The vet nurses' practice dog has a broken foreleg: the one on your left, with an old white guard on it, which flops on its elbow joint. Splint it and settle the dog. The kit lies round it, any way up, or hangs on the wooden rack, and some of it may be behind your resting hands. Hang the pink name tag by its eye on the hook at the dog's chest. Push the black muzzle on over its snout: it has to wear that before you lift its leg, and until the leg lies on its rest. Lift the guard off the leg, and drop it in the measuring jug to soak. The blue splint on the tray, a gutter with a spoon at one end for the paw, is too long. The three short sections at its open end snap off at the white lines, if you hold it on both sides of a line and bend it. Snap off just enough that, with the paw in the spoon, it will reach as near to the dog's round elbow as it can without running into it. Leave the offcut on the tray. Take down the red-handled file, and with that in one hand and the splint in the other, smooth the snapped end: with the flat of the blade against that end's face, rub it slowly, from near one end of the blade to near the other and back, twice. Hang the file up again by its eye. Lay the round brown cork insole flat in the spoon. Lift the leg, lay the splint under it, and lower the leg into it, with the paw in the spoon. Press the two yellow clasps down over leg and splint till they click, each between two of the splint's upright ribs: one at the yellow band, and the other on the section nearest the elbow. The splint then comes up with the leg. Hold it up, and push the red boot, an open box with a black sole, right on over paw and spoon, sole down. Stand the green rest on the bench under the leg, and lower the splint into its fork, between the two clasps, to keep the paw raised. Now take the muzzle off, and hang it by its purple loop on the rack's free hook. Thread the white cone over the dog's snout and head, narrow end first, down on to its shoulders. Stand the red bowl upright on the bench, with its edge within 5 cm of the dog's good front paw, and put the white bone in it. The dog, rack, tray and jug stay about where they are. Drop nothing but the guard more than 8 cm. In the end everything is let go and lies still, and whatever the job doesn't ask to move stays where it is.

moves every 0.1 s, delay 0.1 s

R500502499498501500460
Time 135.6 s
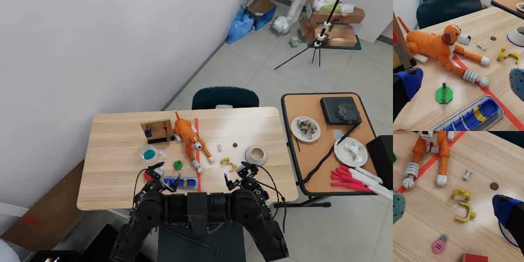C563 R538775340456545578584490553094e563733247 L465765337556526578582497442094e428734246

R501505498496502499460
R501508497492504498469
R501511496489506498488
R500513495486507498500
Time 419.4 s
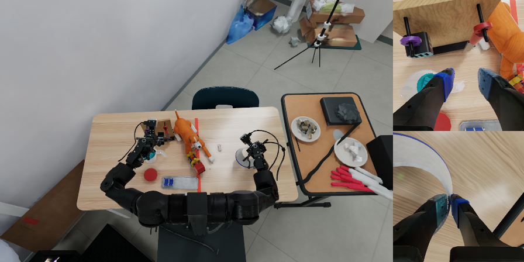C563 R569796369511594534575470559003e566742298 L447767379511577562599494490025e412725302

R479490494496495504498e507494501 L510503493506504500500
R478491494496495504498e509492502 L510503492506504500500
R475488490494493503498 L514502493510505499500
R467483491494492505498 L517507488510506499500
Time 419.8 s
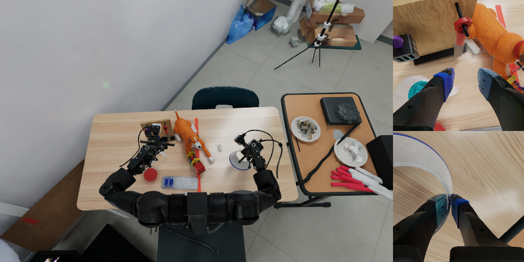C563 R559793365502597526572481567003e567740298 L452768377516569571598495483025e411727298

R479489496496495503498 L510505491506504499500
R478490496496494504498e506491508 L510505491506504500500
R472487491494493505498e508488509 L513504492509505500500e502510488
R469484490493492505498 L519508487509507499500e503512486
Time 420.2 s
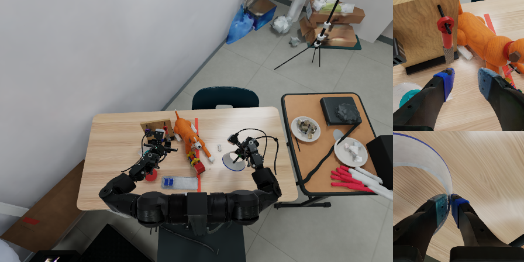C563 R548789361492598517566492575003e567739300 L456769374520560577597498476025e411729294

R480489495496495503498 L513505491505504498500
R479490495496495503498 L515504491508505498500
R472488490494493505498e502490511 L521503490513508498500
R475489494496494505498e505487511 L519508488508507498500
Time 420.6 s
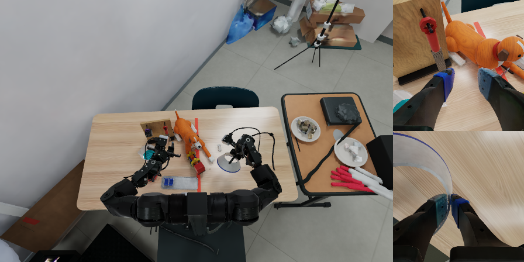C563 R538785358484598508559503580003e568737303 L463770371528547583595500468025e412732290

R488492497498496501498 L519509487509507499500
R491494496497498501498 L522507487514508499500
R492495497 L528513481513510498500
R496498499e506489505 L527513482514510498500
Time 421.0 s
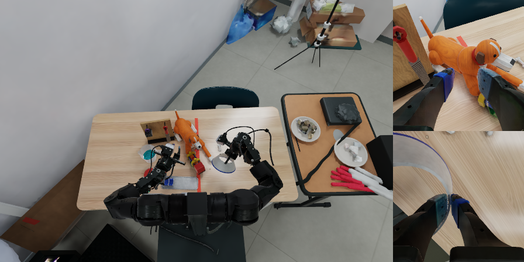C563 R534782357481598504556507582003e569734306 L472771366539531587590505457025e415736287

Re509486505 L526511483515509498500
R503499501 L525513482514509499500
L526513482514509499500
L526512483515509499500
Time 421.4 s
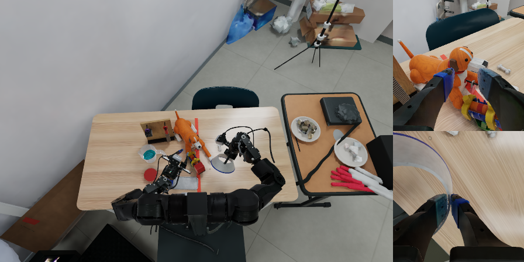C563 R534782356482598504556507583003e570731308 L483774360551509585584514448025e420742286

Re507487504 L526512483515510498500
Re508484505 L525513484514510499500
R503500500 L525513484514509499500e527517499
L526511484515509499500e529517501
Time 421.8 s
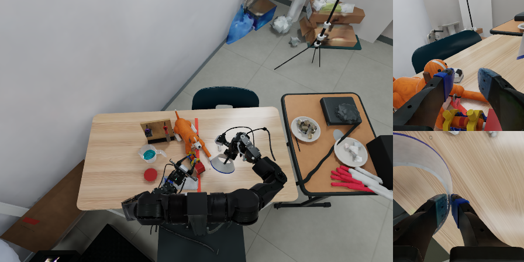C563 R534782356482598503556507583003e572728309 L494777353564489576576525440025e428748287

L514509491508504499500
Re505488504 L511509493507504501500
Re506486504 L514506491510505500500
L517506491510506499500
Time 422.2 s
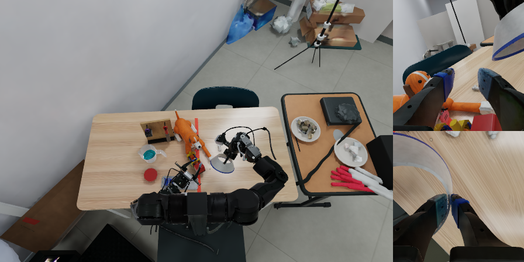C563 R534782356482598504556507583003e572727309 L500779349569477569572533439025e436752288

L510506495505503500500
L507505497504502501500
L508503495505503500500
L509503495505503500500
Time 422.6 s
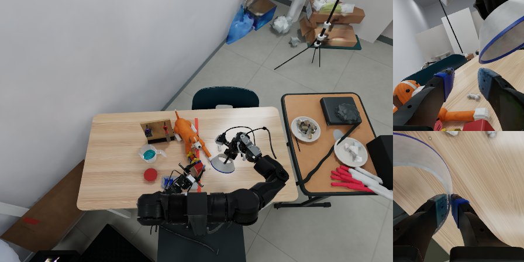C563 R534782356482598504556507583003e573725310 L503780347572471563570537438025e442754290

Re503491503 L508504496504503500500
Re503491503 L507503496504502500500
L507503496504502500500
L508503496504503501500
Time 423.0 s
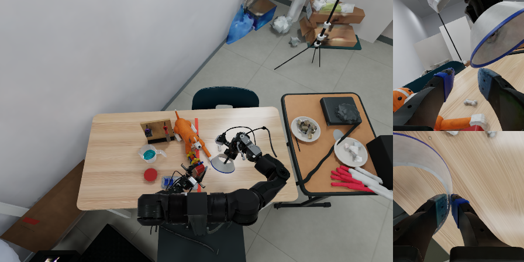C563 R534782356482598504556507583003e574723310 L506781346573467560568540439025e446755291

L506503497
L503501499
hold
hold
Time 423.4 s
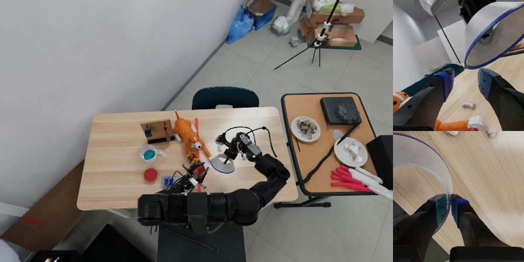C563 R533782356482598503556507583003e574723310 L507782345575466558567542438025e448755293

hold
hold
hold
hold
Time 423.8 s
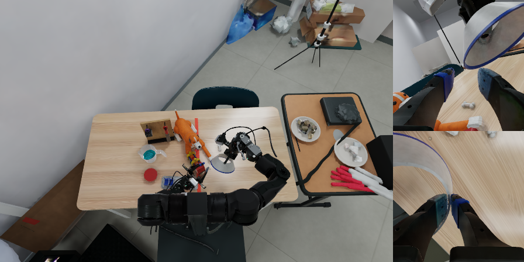C563 R534782356482598504556507583003e574723311 L507782345575466557566542438025e449755293

L503499501
L505498503
L510495507
L513493511499499500500
L509494507
L508494506500500499491
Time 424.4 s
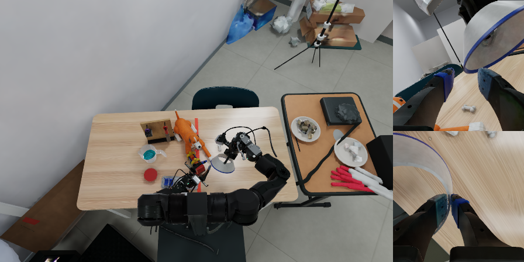C563 R534782356482598504556507583003e574723311 L511780348574467558567542438025e450755294

L508497506500500500491
L510495507500500500495
L507497506
L504499504
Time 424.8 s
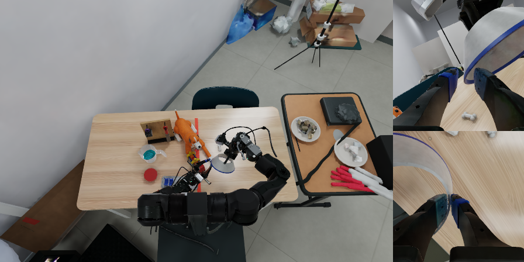C563 R534782356482598504556507583003e574723311 L514779350574467558567542439017e451755295

L504498503
L505498503
L505498505
L505498504
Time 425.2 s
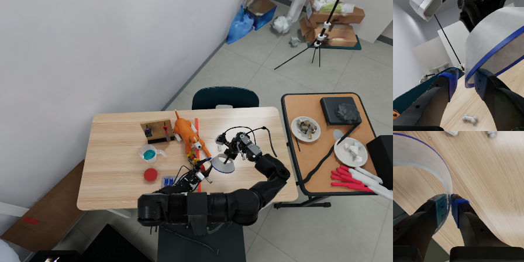C563 R534782356482598504556507583003e574723311 L515778351574466558567542439017e452755296

L503499502
L502501502
L502500501500500500483
L501500501500500500483
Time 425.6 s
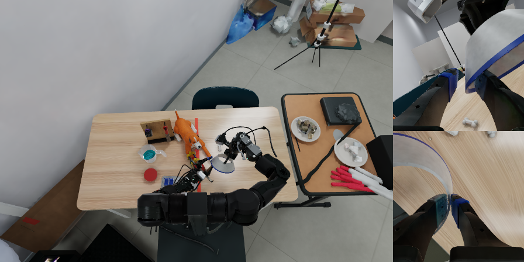C563 R534782356482598504556507583003e574723311 L517777352574466558567542439007e453754297

L500501500499500501494
hold
hold
hold
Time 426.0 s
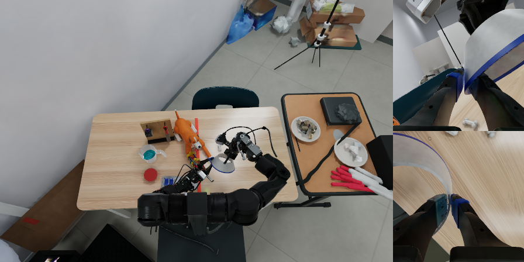C563 R534782356482598504556507582003e574723310 L517777352574467558567542439003e453754297

hold
hold
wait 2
R500500500500500500516
R500500500500500500516
